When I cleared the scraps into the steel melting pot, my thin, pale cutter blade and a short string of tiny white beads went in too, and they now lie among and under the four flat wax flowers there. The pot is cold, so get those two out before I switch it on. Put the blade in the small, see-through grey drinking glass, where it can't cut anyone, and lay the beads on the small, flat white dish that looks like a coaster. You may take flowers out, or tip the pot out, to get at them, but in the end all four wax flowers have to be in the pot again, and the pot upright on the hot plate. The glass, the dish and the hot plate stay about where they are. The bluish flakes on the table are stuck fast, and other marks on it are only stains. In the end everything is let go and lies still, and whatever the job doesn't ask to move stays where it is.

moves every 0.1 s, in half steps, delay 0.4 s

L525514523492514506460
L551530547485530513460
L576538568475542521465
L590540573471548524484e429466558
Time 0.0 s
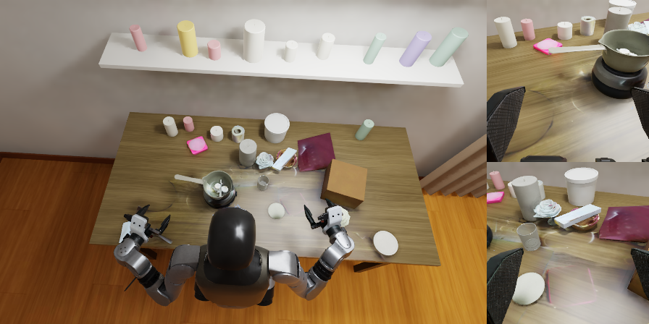C562 R571741336467526591594507533082e559748267 L433742328539525589592501460083e443750263

L592538569469544526494e430458574
L596534563469542524500
L587524553471534524500
L577524546471528526500
L564522538471522526500
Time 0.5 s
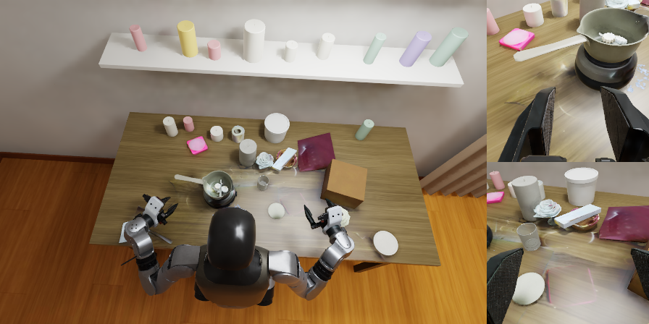C562 R571741336467526591594507533082e559748267 L446747339555543572578506438034e434746272

L558520535473520526500
L552520529476516527500
L548520525478514529500
L543520522480510531500
L535518524484508533500
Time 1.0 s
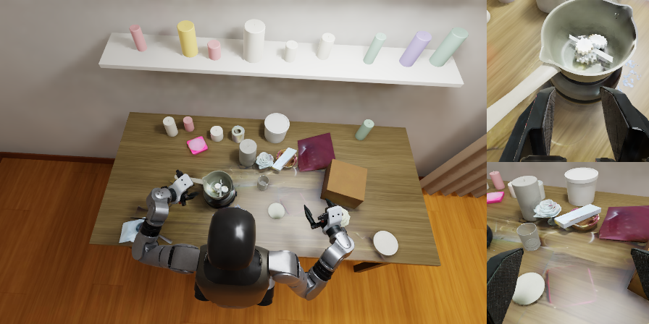C562 R571741336467526591594507533082e559748267 L465750351560565547557506418033e427736295

L519514517489502521500
L503506510495498510500
L496498508
L499486512
L501482514508498500500
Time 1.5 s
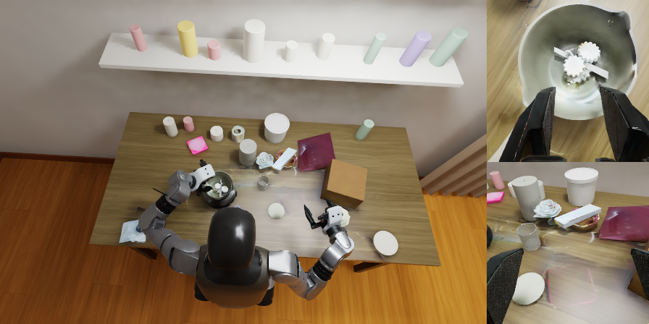C562 R571741336467526591594507533082e559748267 L476753356549582529545504411033e432727313

L501480514508498500500
L501486510506498500500
L500490506
L500494504
L502496502
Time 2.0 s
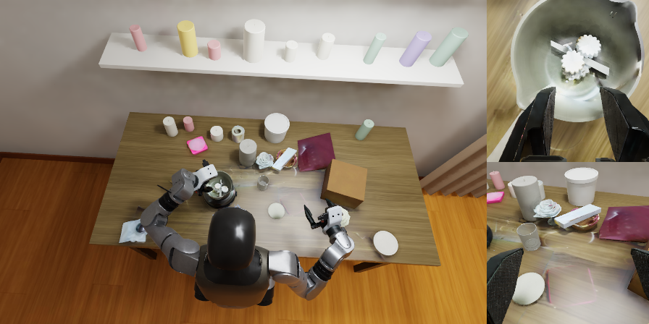C562 R571741336467526591594507533082e559748267 L476755356546585526546503411033e433725315

hold
hold
hold
L519520509494502504500
L535540518488502509500
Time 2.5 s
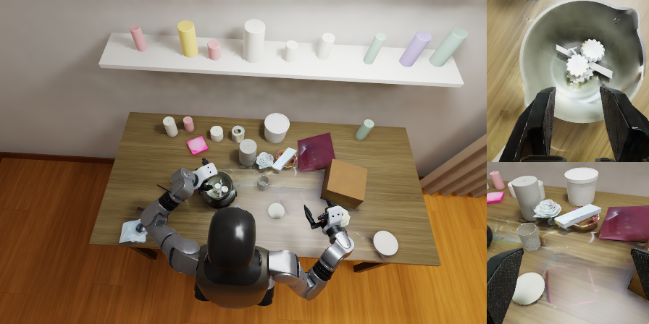C562 R571741336467526591594507533082e559748267 L476753357546584528546505411033e434725316

L529550516487500511500
L511548509489498513500
L502536506493500510500
L502526504494500508500
L500522502496500508500
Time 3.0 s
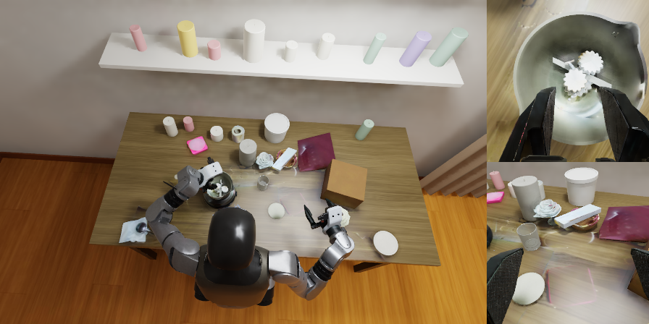C562 R571741336467526591594507533082e559748267 L481756359545586525545503411033e437726319

L500520502496500506500
L498520502
L498520502
L500516500
L500512498
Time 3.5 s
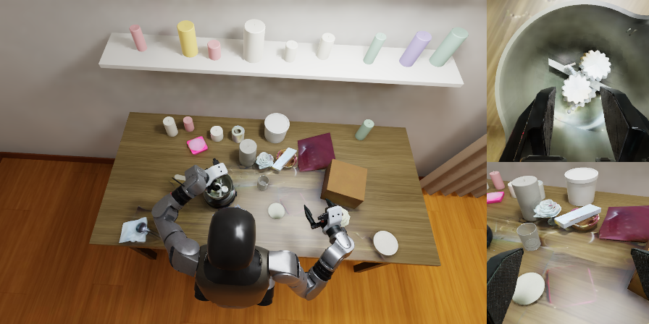C562 R571741336467526591594507533082e559748267 L482763360540589521545501411033e441727321

L498506498
L498506496
L498506496
L498506498
hold
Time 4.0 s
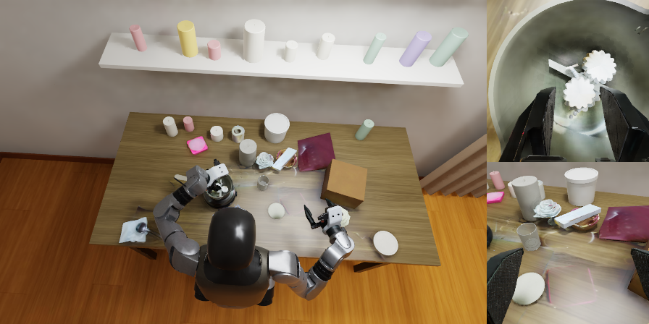C562 R571741336467526591594507533082e559748267 L482765361539590521545501411033e442728321

hold
hold
hold
hold
L500500500500500502492
L498502498500500502492
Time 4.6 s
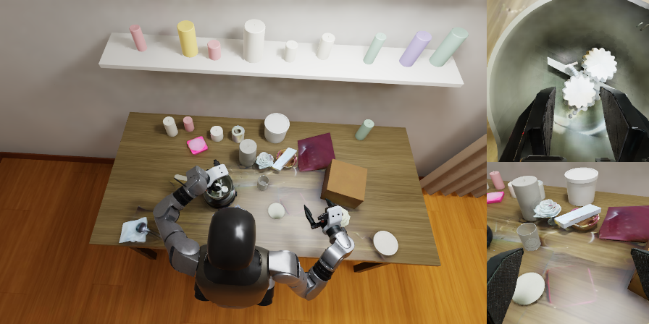C562 R571741336467526591594507533082e559748267 L482766360538590520545501411033e442728321

L498500500500500502484
L500498500500500500484
L502498500500500500487
L502498500500500500489
L500498500500500500493
L502498500500500500493
L502490502500500500493
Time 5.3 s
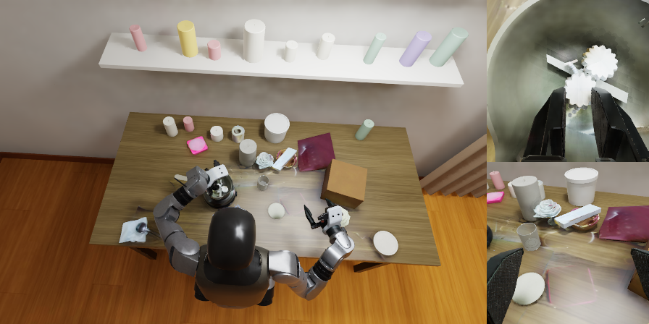C562 R571741336467526591594507533082e559748267 L482766360538591520545501411017e442728321

L502484502
L506484498500504500490
L508486496
L518492491498510500490
L527496488498516500490
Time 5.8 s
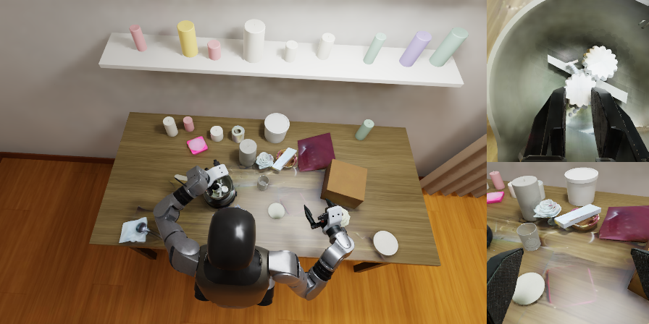C562 R571741336467526591594507533082e559748267 L482765360537591520545501411017e442727321

L533504486498520500490
L533506488498520502490
L523510491498514502490
L514512495498508500490
L506516498
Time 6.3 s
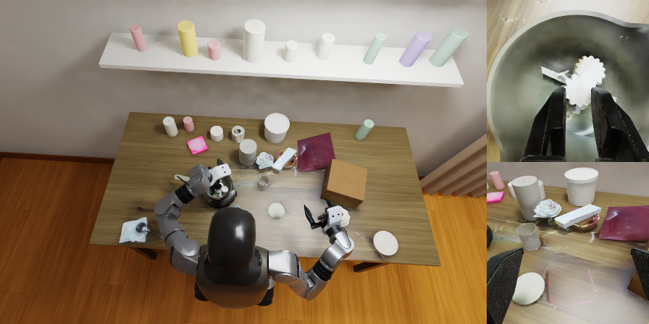C562 R571741336467526591594507533082e559748267 L485763359538591518539502408016e443726323

L502518500
L500514500
L500506502
L500504500
hold
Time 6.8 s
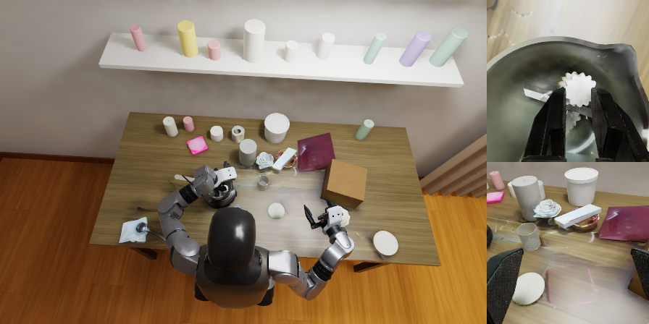C562 R571741336467526591594507533082e559748267 L489765358539591513531501405016e445726324

hold
L500502500500500500514
L500502500500500500507
hold
hold
hold
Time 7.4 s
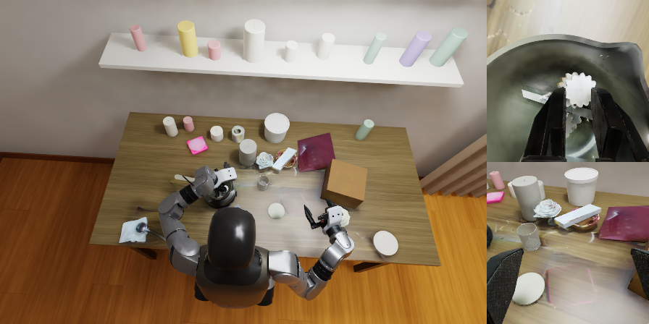C562 R571741336467526591594507533082e559748267 L489766358539591513531501405018e445727324

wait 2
L498490500
L498480500
L490476509500490500500
L485478515502482498500
L477484521502470494500
L470488530504462494500
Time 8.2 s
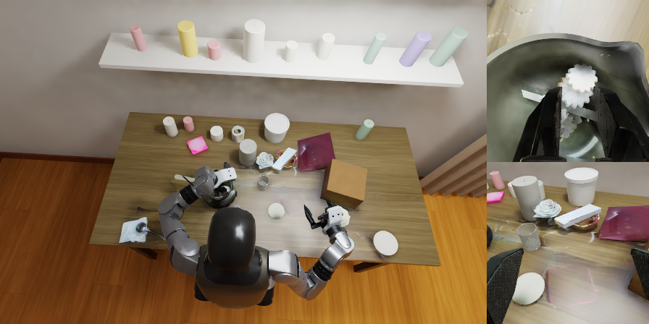C562 R571741336467526591594507533082e559748267 L489766358539591513531501405023e445727323

L477494521502472496500
L489496513502486498500
L496496504
hold
hold
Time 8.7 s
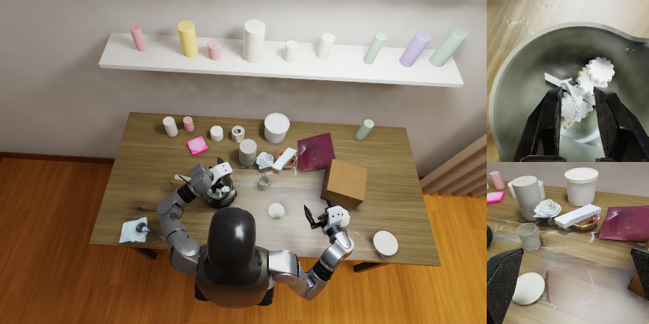C562 R571741336467526591594507533082e559748267 L485763361538590521547501412023e445726323

hold
L500510502498500502500
L502522506498498506500
L502528506498498506500
L500528502496500506500
L496518500
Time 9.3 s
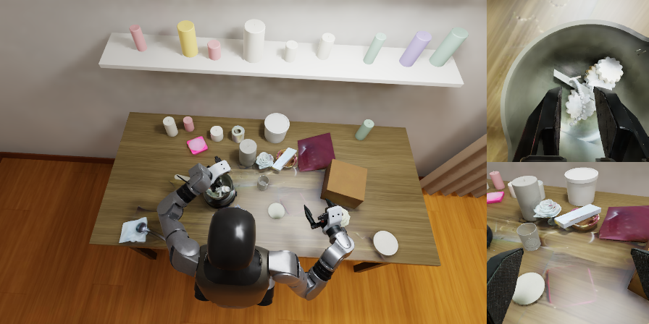C562 R571741336467526591594507533082e559748267 L484763362537590523551501414023e445727323

L498510500
hold
hold
hold
hold
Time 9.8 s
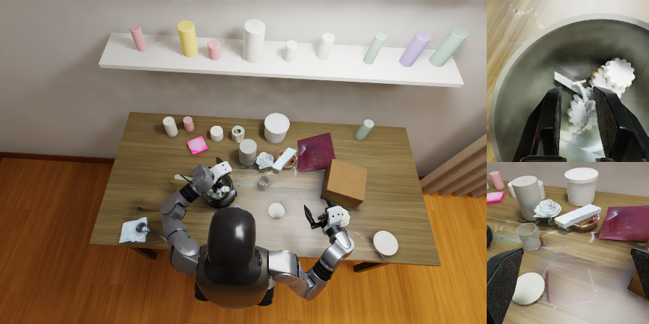C562 R571741336467526591594507533082e559748267 L485767363535591521552501414023e447728324

L502502498500500502492
L504504498500500502492
L502502500500500502487
L502500500502500500489
L500498500502500500492
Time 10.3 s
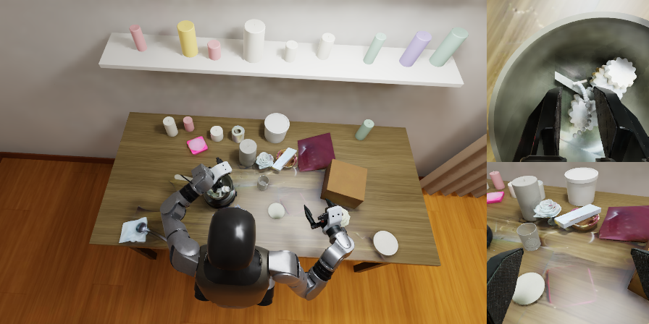C562 R571741336467526591594507533082e559748267 L485767363534592521551501414022e447728324

L500498500502500500492
L500498500500500498495
hold
hold
hold
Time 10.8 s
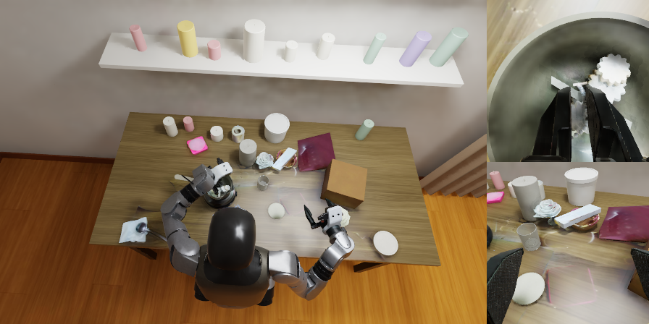C562 R571741336467526591594507533082e559748267 L485768363533592521551501414010e447728324

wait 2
L498490500
L498480500
L498470500498502500490
L500466498
L502460498498506498490
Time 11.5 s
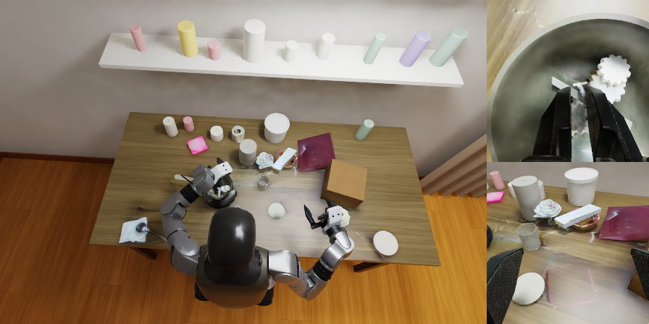C562 R571741336467526591594507533082e559748267 L485768363534592522551501414010e447728324

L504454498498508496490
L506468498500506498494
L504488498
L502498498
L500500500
